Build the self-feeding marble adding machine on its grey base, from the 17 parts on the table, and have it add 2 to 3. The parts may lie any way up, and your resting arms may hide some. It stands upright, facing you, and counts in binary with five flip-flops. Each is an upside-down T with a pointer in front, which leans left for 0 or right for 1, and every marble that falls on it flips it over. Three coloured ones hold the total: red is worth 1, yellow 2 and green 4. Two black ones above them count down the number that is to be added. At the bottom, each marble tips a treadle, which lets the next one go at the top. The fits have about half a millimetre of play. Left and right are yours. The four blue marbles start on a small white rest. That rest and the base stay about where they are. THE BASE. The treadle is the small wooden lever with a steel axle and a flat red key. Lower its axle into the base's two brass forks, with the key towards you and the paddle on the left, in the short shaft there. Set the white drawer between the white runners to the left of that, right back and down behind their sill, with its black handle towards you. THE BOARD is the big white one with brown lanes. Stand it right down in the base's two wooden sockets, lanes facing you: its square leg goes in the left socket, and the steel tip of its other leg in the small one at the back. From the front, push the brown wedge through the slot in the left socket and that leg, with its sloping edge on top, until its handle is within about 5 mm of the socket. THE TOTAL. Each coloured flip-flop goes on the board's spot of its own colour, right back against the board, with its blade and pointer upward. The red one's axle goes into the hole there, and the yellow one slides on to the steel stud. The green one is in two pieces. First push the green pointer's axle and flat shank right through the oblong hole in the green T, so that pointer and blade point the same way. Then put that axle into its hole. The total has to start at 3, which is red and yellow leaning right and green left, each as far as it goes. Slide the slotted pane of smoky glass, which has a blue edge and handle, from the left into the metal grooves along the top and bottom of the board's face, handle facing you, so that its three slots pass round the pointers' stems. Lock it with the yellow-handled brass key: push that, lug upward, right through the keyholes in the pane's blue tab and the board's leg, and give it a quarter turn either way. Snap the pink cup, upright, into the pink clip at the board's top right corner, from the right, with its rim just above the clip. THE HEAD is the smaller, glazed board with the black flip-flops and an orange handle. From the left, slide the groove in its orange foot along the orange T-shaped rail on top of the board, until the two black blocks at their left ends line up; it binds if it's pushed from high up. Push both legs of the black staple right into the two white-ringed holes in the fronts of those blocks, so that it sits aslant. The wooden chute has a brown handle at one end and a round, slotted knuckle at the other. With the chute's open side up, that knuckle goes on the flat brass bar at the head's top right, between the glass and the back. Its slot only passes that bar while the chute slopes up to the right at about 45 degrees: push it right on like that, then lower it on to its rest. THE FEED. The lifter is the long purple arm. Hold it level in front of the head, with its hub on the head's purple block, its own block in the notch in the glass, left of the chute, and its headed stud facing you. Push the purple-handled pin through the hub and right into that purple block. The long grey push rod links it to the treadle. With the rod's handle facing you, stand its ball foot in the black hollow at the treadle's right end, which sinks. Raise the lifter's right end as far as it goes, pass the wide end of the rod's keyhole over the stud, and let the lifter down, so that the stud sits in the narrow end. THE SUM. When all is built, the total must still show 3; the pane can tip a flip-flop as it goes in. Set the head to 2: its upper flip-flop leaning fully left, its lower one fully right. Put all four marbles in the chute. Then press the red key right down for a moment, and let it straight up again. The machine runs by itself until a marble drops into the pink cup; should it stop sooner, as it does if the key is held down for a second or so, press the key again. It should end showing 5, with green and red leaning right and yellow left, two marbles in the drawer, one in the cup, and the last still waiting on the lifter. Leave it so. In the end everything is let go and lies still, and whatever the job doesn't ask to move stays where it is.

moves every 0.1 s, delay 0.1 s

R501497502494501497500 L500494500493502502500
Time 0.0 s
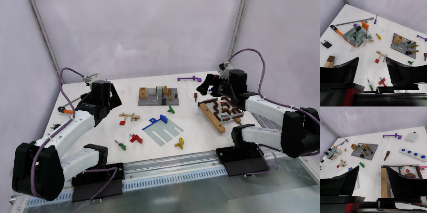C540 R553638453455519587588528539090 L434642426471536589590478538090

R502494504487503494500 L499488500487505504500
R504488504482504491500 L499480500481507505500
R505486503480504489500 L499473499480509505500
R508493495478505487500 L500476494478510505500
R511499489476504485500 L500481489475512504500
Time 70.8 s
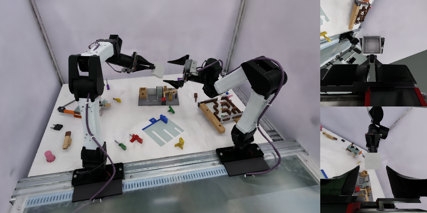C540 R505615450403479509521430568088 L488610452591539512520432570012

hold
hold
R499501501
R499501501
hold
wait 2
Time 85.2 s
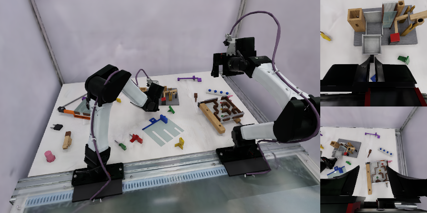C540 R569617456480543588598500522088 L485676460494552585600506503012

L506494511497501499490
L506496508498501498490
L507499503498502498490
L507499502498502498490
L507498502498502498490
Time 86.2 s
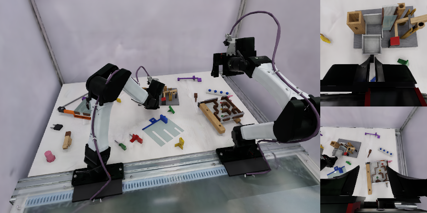C540 R569617456480543588598500522088 L486674463495554584600505503012

hold
L500501502
L500500505
L500500507
L499499509
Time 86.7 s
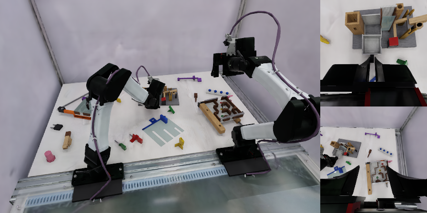C540 R569617456480543588598500522088 L486675464495554584600505503012

L499499506
L500499504
hold
hold
hold
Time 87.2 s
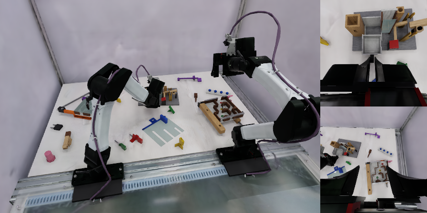C540 R569617456480543588598500522088 L486675465495554584600505503012

hold
L500499502
L500499505
L500500507
L499500507
L498500507
L499500506
L500500507
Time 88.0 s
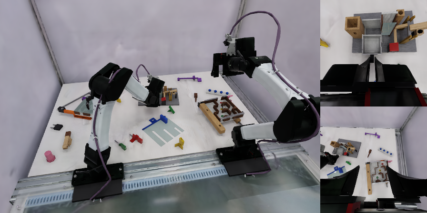C540 R569617456480543588598500522088 L486675468495554584600504504012

L500501507
L499501506
L499501506
L499500504
L500500503
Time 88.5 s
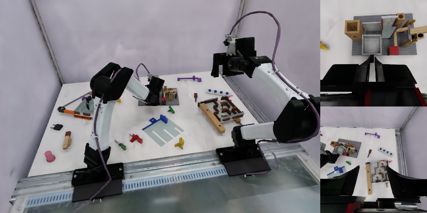C540 R569617456480543588598500522088 L486675471495554584600504504012

hold
hold
hold
L499501503
L499501507
L499502511
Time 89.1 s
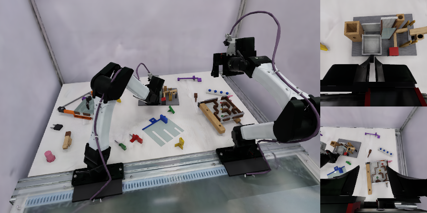C540 R569617456480543588598500522088 L486675471495554584600504503012

L499502513
L499502511
L500501510
L500501507
L501500508
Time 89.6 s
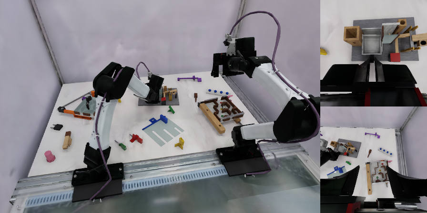C540 R569617456480543588598500522088 L486676476495554584600505504012

L500501508
L500501508
L500501505
hold
hold
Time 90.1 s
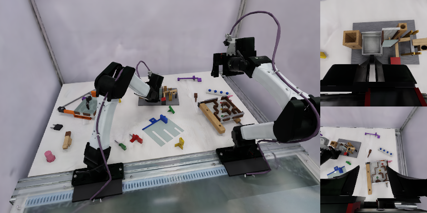C540 R569617456480543588598500522088 L486676479495554584600505503012

hold
L502501500
L503501500499500500490
L504501500
L506502500
L507501500
L507501500
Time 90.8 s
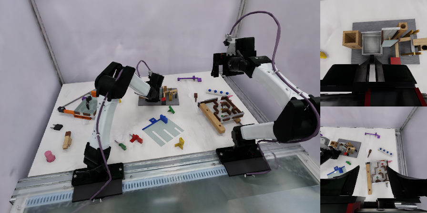C540 R569617456480543588598500522088 L486676479494555583600506503012

L505501501
L505501501
L505503502
L505504502
L504506502
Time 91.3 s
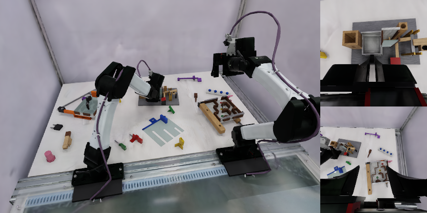C540 R569617456480543588598500522088 L486676479493556583600507503012

L504507502
L504506502
L504506502
L504506502
L504506502
L504506502
L504507502
L504507502
L505506502
L503504502
L500502501
L499500501
L500498500
hold
L500498500
L500498500
L499498500
L499498500
L499498500
L499498500
L500498499
L500499500
L501500501
L504500500500501497490
L506500500
L507500500
L508500500
L508500500
L508500500
L508502501
L508503501
L507505501
L507506501
L507506501
L507506501
L507506501
L507506501
L507506501
L506506502
L506506502
L506506502
L504504501
L501502501
L500500501
L499498500
L499498500
L499498500
hold
hold
hold
hold
hold
hold
L501499500
L502500501500501497490
L504500501500501497490
L506500500500501497490
L507500500500501497490
L509500501500501497490
L508500501500501497490
L508500501500501497490
L507502502500501497490
L507503502500501497490
L507505502500501497490
L507506502500501497490
L507506502500501497490
L507506502500501497490
L507506502500501497490
L507506502500501497490
L507506502500501497490
L507506502500501497490
L507506502500501497490
L507506502500501497490
L505504502500501497490
L502502502
L500500501
L499498500
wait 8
L501499500
L502500501
L504500501500501497490
L505500501500501497490
L506500501500501497490
L507500501500501497490
L508500501500501497490
L509500501500501497490
L509500501500501497490
L508500501500501497490
L507502502500501497490
L507503502
L507505502500500497490
L507506502
L507506503500500497490
L506506503
L506506503
L506506503500500497490
L507506502
L507506502500500497490
L507506502500500497490
L506506503
L504504502
L501502502
L500500501
L500498500
hold
L501498499
L501498500
hold
L501498499
L501498499
hold
hold
L501499500
L501501501
L503500500
L506500500
L507500500
L508500500
L509500500
L509500501
L508500501
L507500502
L507502502
L507503502
L507505502
L507507502
L507507502
L507506502
L507506502
L507507502
L507507502
L507506502
L507507502
L507506502
L506505502
L504503502
L503501502
L502499502
L502498501
L503496500
L502494500
L501493499
L504493499500501497490
L506494499500502497490
L506494499500502497490
L506494499500502497490
L506494499500502497490
L506494499500502497490
L506494499500502497490
L506494499500502497490
L506494499500502497490
L506494499500502497490
L505491499500501497490
L503487498
L502484498
L501481498
L500484499
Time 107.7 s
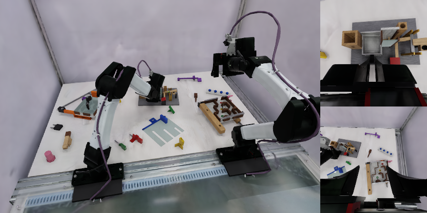C540 R569617456480543588598500522088 L486676479494556583600506503012

L498486500
L498487500
L498489501
L498488501
L498488501
L498488501
L498488501
L498488501
L498488501
L498489501
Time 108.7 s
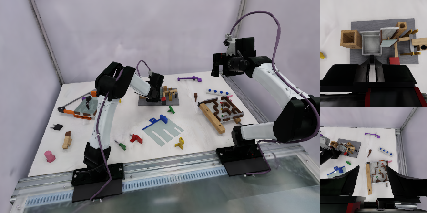C540 R569617456480543588598500522088 L487676479496557582600504502012

L498489501
L499489501
L499490501
L500490501
L500491501502499502490
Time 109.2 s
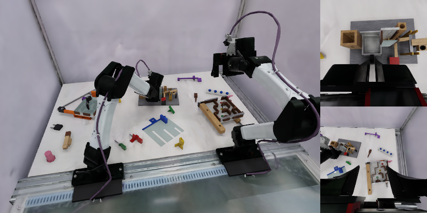C540 R569617456480543588598500522088 L487676479497557582600503502012

L499491501502499502490
L498493502502499502490
L498502502
L499509502
L500510502
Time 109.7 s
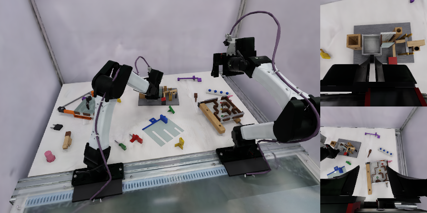C540 R569617456480543588598500522088 L486671479496556583600504502012

L499510502
L500511502
L502512501
L503513501
L506513500
L506514499
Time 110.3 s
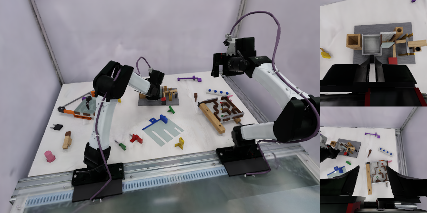C540 R569617456480543588598500522088 L486672479494555583600506503012

L506514499
L504513500
L503511500
L503510500
L503510500
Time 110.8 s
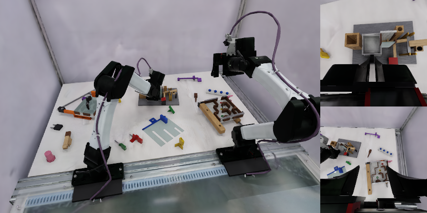C540 R569617456480543588598500522088 L486673479494555583600507503012

L503510500
L503509500
L503506500
L503504499
L503503499
L503503499
L502504499
L501505499
L500506500
L500506500500501498490
L500508499
L500510499
L501511499
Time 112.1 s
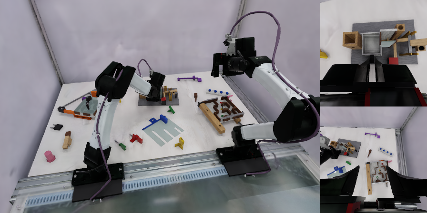C540 R569617456480543588598500522088 L487675479494555583600507503012

L501512499
L501512499
L501511499
L500510499
L501508499
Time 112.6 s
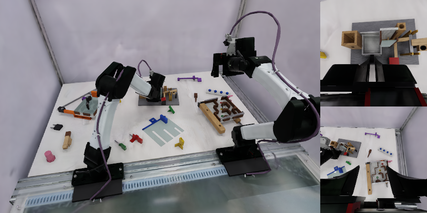C540 R569617456480543588598500522088 L487676479494555583600507503012

L501508500
L501508499
L501508499
L501508499
L501508499
L500509498
L500509497500501497490
L500510496500501497490
L500510496500501497490
L500510495
L500509495
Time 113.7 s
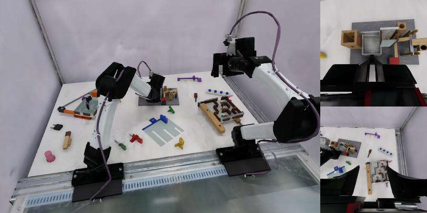C540 R569617456480543588598500522088 L487676479494554584600505504012

L500509495
L500509495
L500509495
L500509495
L500508495
L500508495
L500508495
L500508495
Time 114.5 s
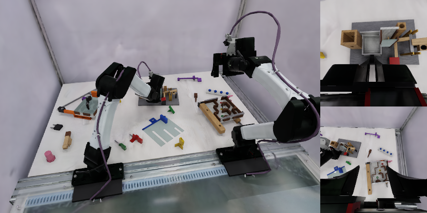C540 R569617456480543588598500522088 L487677479494554584600505504012

L500508495
L500508495
L500507496
L499507496
L499506496
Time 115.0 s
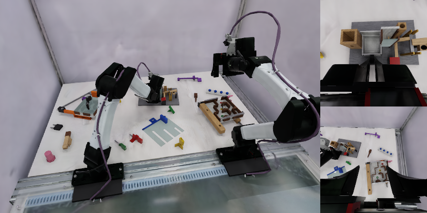C540 R569617456480543588598500522088 L487677479495553585600503504012

L499506496
L500505496
L500505496
L499505496498500501529
L499505496498500501529
L499504496498500501526
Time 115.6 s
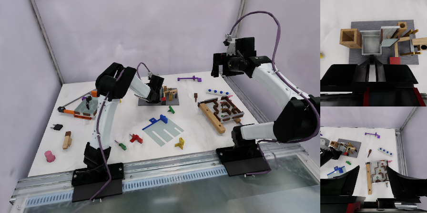C540 R569617456480543588598500522088 L487678478497554584600502503038

L498501498
L497501498
L497501499
L497501499
L496500492498499503500
L495499486496498505500
L494492481496498505500
L493486477497498505500
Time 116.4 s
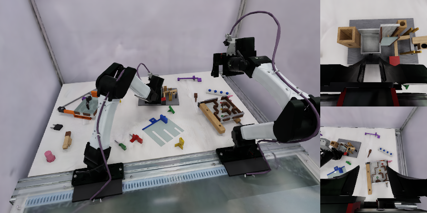C540 R569617456480543588598500522088 L487678478496554584600502504040

L496478476498500503500
L500471481501501500500
L503471490503501498500
L504471499505500497500
L505474503506500497500
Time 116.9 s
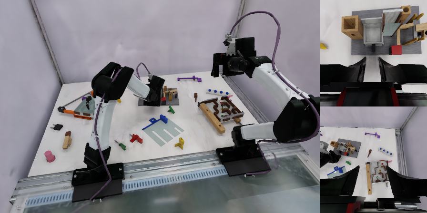C540 R569617456480543588598500522088 L485677470494559580600506503040

L505477503506500497500
L505477504506500497500
L505477504506500497500
L505478505506500497500
L503483504505499498500
